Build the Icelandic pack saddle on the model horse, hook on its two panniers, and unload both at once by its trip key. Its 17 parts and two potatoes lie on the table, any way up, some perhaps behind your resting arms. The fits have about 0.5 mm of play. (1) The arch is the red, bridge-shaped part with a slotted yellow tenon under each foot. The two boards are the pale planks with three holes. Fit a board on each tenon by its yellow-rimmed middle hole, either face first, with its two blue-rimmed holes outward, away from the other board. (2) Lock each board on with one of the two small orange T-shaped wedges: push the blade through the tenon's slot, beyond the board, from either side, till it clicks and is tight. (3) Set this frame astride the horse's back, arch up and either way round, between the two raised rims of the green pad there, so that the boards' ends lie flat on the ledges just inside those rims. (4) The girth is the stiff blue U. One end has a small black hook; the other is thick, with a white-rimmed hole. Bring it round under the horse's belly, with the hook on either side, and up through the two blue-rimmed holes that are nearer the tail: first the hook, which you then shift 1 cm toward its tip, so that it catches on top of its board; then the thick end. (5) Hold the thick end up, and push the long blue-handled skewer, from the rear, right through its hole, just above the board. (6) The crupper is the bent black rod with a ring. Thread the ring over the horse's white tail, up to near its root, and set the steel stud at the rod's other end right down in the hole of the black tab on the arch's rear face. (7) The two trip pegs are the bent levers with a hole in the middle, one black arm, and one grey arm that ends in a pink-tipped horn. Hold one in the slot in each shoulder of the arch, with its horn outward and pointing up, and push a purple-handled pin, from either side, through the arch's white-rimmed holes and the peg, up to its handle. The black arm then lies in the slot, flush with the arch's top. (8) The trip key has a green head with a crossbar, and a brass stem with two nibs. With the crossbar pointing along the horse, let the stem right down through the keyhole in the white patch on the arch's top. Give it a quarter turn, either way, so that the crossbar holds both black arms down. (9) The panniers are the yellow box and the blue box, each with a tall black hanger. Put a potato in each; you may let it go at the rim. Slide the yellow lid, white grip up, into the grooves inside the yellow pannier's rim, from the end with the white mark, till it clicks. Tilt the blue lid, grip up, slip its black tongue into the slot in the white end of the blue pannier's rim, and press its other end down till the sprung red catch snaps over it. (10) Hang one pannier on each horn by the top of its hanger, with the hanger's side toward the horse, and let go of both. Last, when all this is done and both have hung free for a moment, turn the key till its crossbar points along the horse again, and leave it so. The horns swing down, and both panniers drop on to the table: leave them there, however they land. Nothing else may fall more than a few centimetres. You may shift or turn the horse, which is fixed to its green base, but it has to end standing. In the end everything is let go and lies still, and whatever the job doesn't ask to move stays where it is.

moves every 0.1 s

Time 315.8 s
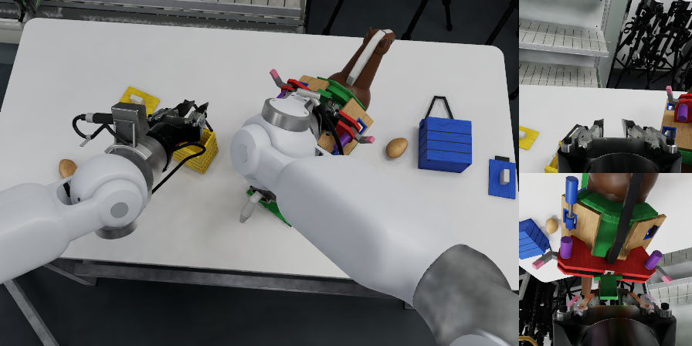C569 R525695358532570564410501545024e553599251 L472704359531558575595479477025e374639259

R500501500500518500490e490516525
R499501500499518500490
R499501501499510500490
Re499505506
Re504503503
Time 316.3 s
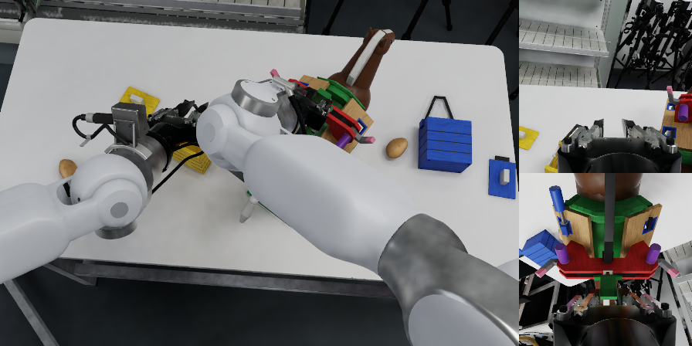C569 R525695358544570556421501561024e549604258 L472704359531558575595479477025e374639259

hold
hold
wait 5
R499501500500500500516
R499501500500500500516
R499501500500500500514
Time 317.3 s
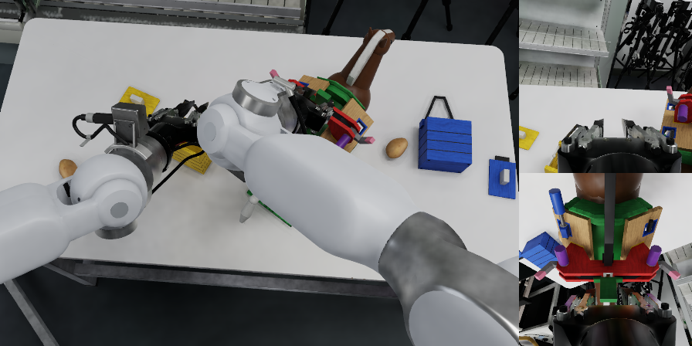C569 R525696358544571555421501561036e549604259 L472704359531558575595479477025e374639259

R499497500
R499497500
R500497500
hold
hold
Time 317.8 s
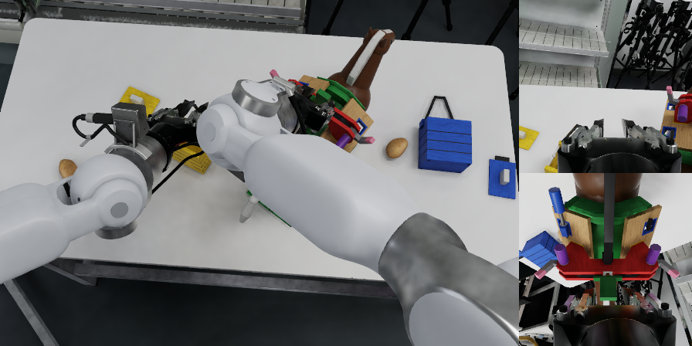C569 R525695358544571556421501561038e549604258 L472704359531558575595479477025e373639259

hold
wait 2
R497495496 L488508497498497501536
R494490492 L476517494497494501536
R491487490 L470522493496492500525
R494492493e507502501 L481516494497495500508
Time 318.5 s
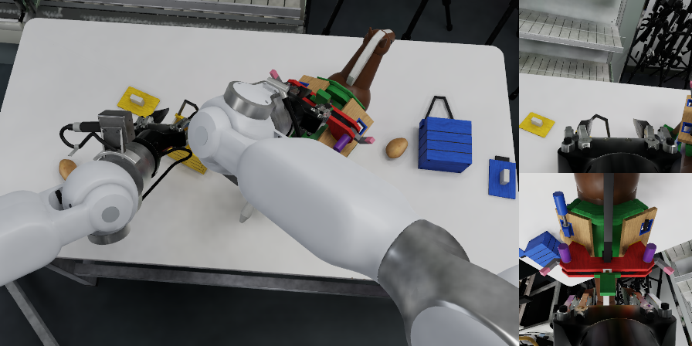C569 R523691356544570556421501561038e549602256 L464710358525561575597479485060e371641256

R495492494e509503502 L481516494497496500500
R494493491 L476519494496494501500
R491489490 L469524493495492501500
R494492494 L482515495497495500500
R498498498 L481516495496495500500
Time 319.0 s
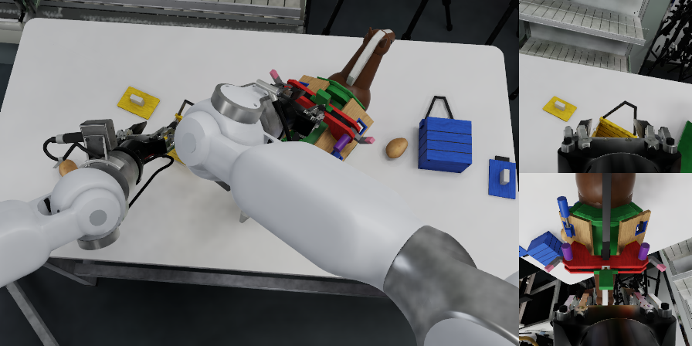C569 R520687352544570556421501561038e551602255 L452718356517565574598479496061e367644253

L476519494496494501500
L469523493495493501500
L480516495496496501500
L480516495496495501500
L475519495496493501500
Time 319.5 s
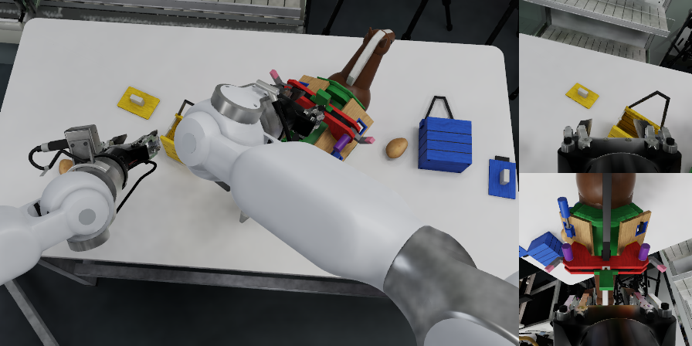C569 R520687352544570556421501561038e551602255 L441726354508571570598481507061e365646251

L469523494495492501500
L479515496497495501500
L479515496497495501500
L474519495495494501500
L468523494494492501500
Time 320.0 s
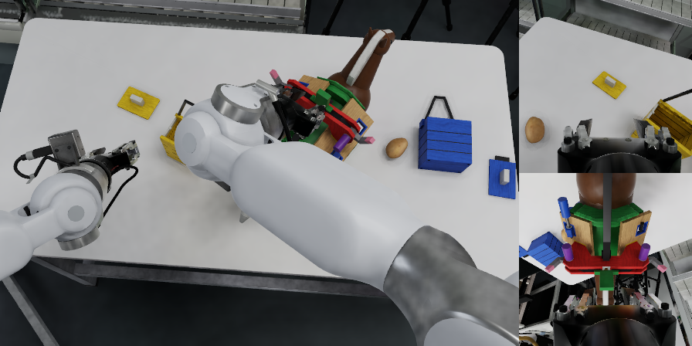C569 R520687352544570556421501561038e551602255 L428736352500576565597484519061e363649249

L479515497497495501500
L480516496497495502500
L474519495495493502500
L469523494494492502500
L479515497497495501500
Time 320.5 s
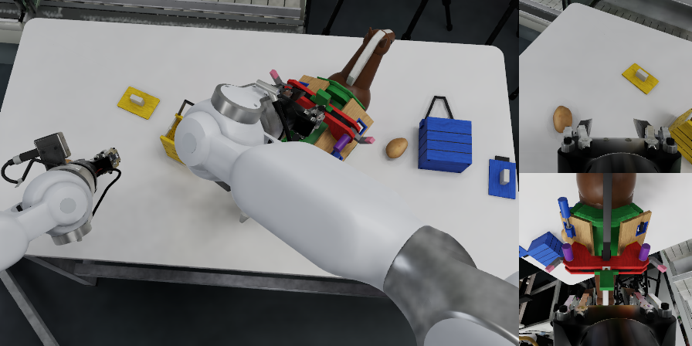C569 R520687352544570556421501561038e551602255 L416744350491580559595488530061e362651249

L479516496496495501500
L474519495495494502500
L470521494494493502500e497510500
L479516495496495501500e497510499
L483512497497496501500
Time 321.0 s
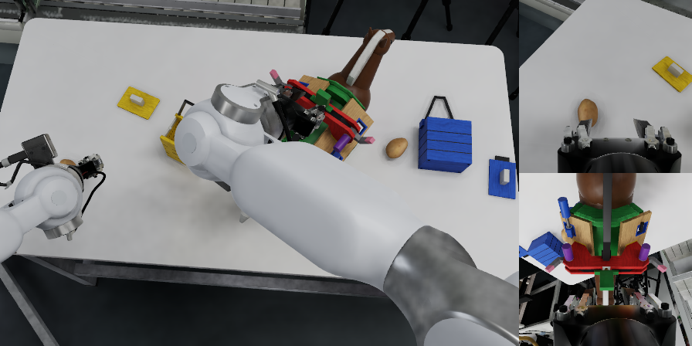C569 R520687352544570556421501561038e551602255 L405752348483584552592493540061e361654249

L484511497497496502500
L485511497497496501500
L489510498498497501500
L490508498498498501500
L492507498
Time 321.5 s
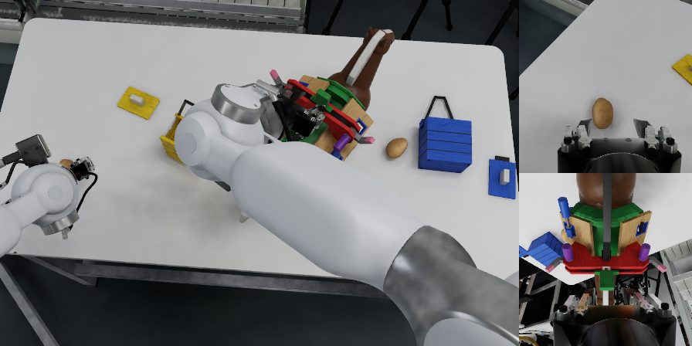C569 R520687352544570556421501561038e551602255 L399757347479585548590497544061e361655249

L493505499498498501500e498508500
L493505499e498509500
L495505500499498500500
L494505498
L496503499
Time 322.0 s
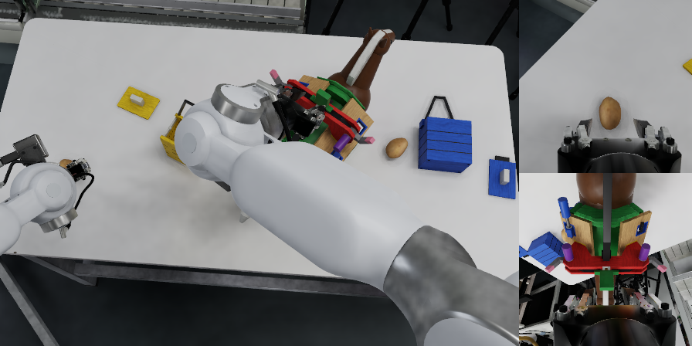C569 R520687352544570556421501561038e551602255 L396759346477586546588498547061e361657249

L498502500
hold
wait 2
L497508504499499500500
L495514507499498500500
L494515507499497501500
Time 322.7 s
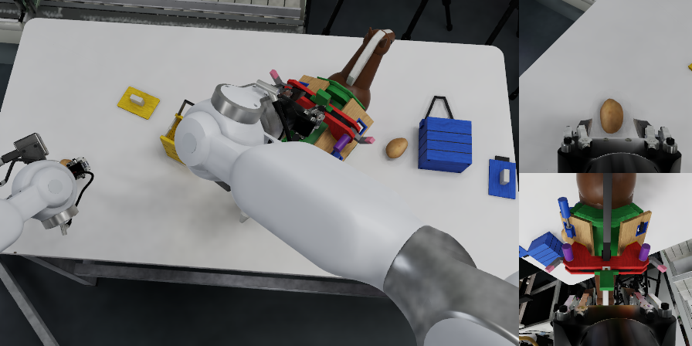C569 R520687352544570556421501561038e551602255 L394762348476586545587499549061e362658251

L497509504
L498507503
L498508503e499508501
L497508503e499510501
L498508503
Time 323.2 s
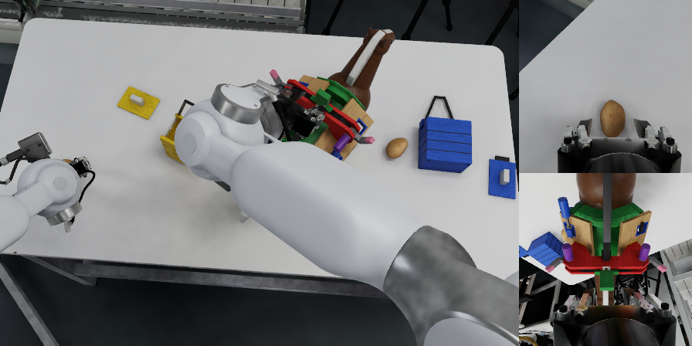C569 R520687352544570556421501561038e551602255 L393766350475586544587500550061e363661254

L498506503
L499505503
L499505504
L499504503
L499502501500500500460
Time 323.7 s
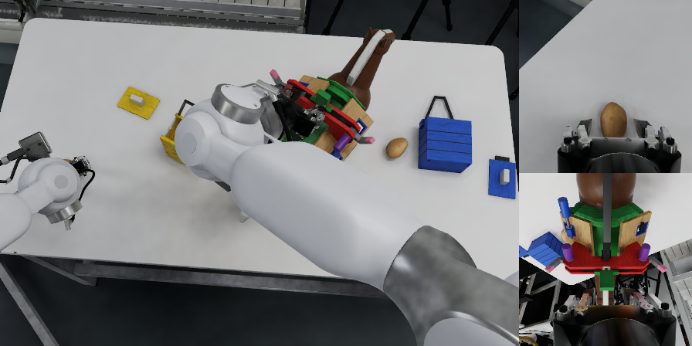C569 R520687352544570556421501561038e551602255 L392769351475586544587499550056e363662255

L500501500500500500460
L500501500500500500460
L500501500500500500461
L500500500500500500461
L500500500500500500461
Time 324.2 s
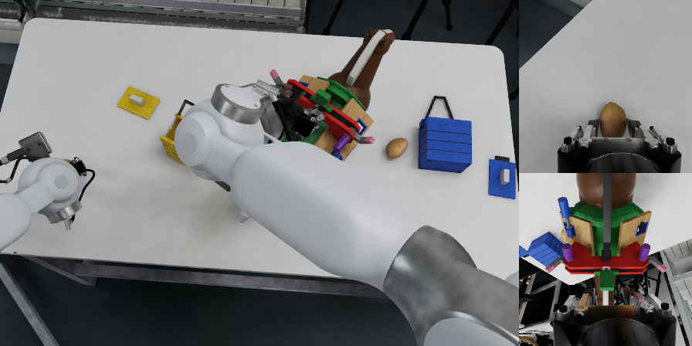C569 R520687352544570556421501561038e551602255 L392769351475586544587499550040e363662255

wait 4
R513495503501499501500 L500492500
R527489507502498502500 L500483500
R526489506 L501482501
R523490506502498502500 L502480502
R527489508502497502500 L502479500
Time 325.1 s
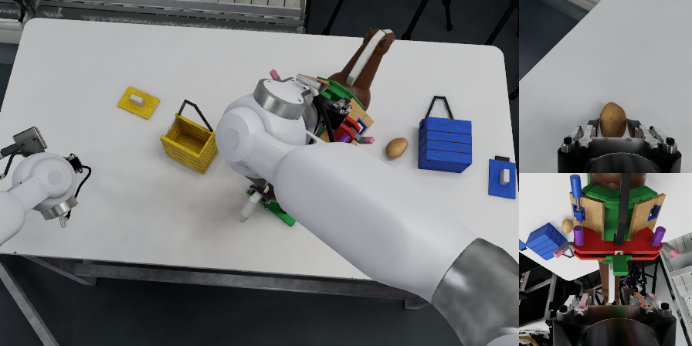C569 R531683355540570559418498558038e560601251 L392763351475586544587500550040e363660253

R526490507 L502481502
R509496503 L513480503502500500490
R500498501 L524477503e502500504
R499498500 L524480504502502500490e502502504
R499498500 L526484505503502499490
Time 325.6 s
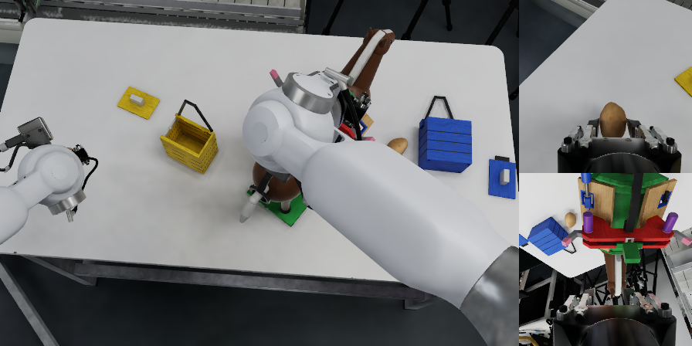C569 R536682356539570559418497558038e565601249 L399753352475585546587499550040e363659254

L529485503504500499490
L536482505505500498490
L537482506505500498490
L537484506506500497490
L537485506506500497490
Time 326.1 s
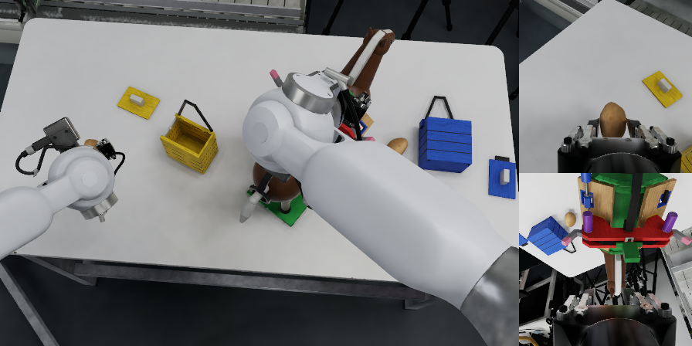C569 R536682356539570560418496558038e565601249 L415746354477582553585491551040e367658259

L536487505507499496490
L538488506507499495490e508505512
L537489505507499496490e509506513
L537489507507499495490
L538490507507499495490
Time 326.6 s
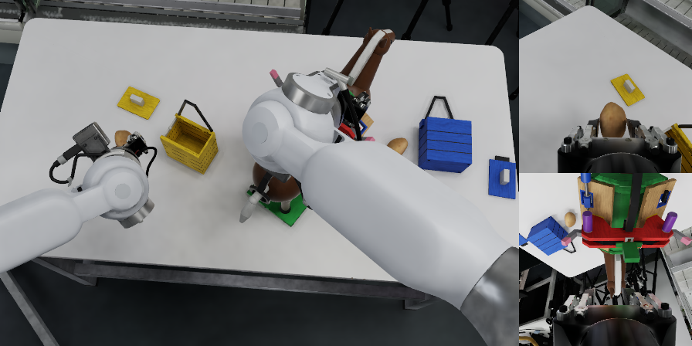C569 R536682356539570560418496558038e565601249 L432741357481576562582477553040e373659266

L537490507507498495490
L537491507506498495490
L536491509506498495490
L532491510505498496490
L521493506503499498490
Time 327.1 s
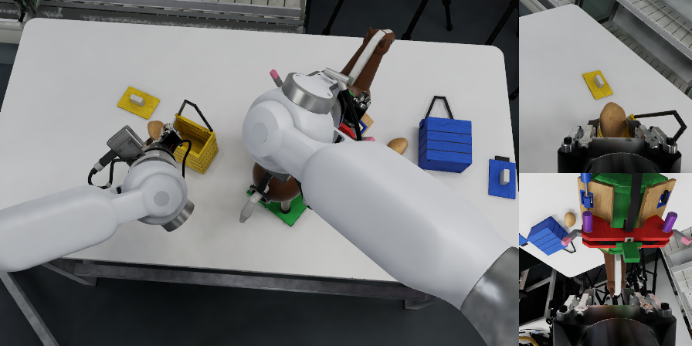C569 R536682356539570560418496558038e565601249 L449737361485571569577466553040e381660274

L516494506501499498490
L516494507e511507510
L516494507501499499490e511507510
L514496505501499499490
L511496504500499499490
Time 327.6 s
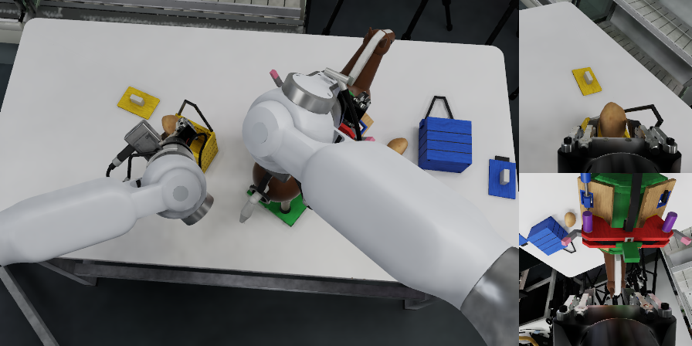C569 R536682356539570560418496558038e565601249 L456735363485571569576464554040e386661278

L509495504
L507496504500499499490
L507496503
L507496503501499499490
L507497502
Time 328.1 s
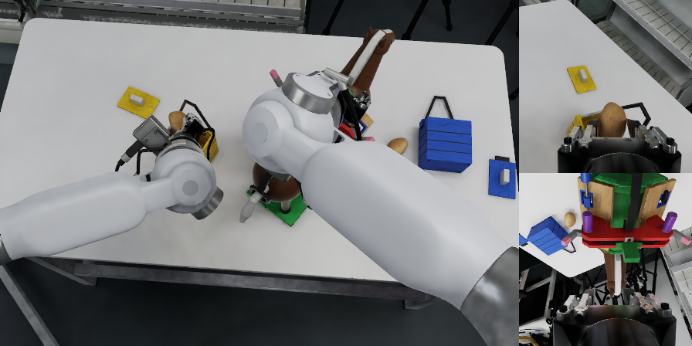C569 R536682356539570560418496558038e565601249 L459734365485571569574462555040e389661280

L505498501
L502498501e500505501
L500498501e499505500
hold
L499498500
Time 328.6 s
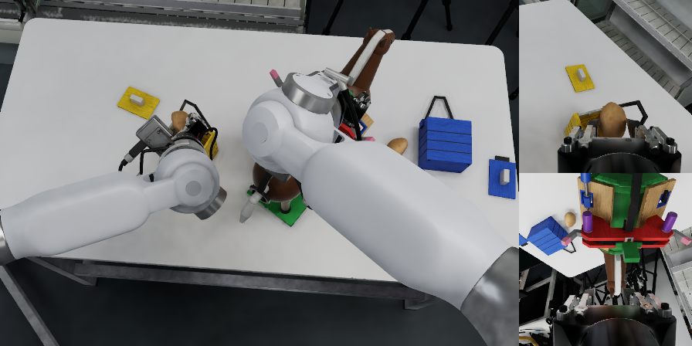C569 R536682356539570560418496558038e565601249 L460734365485571569574462555040e390663280

L500498500
L500498500
L500498500
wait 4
L501507500
L501513500
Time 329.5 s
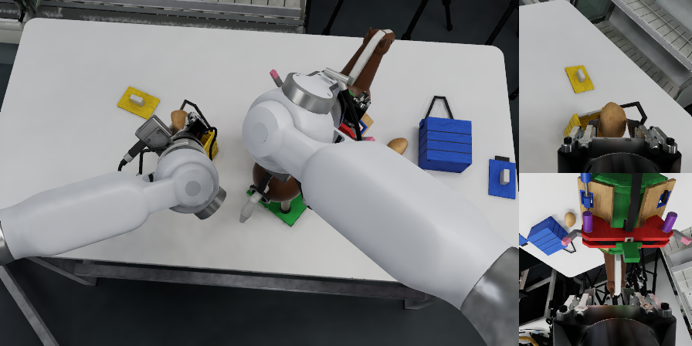C569 R536682356539570560418496558038e565601249 L460735365485570569574462555040e389663280

L500516499
L500510500
L500508501
L501508501
L500510499
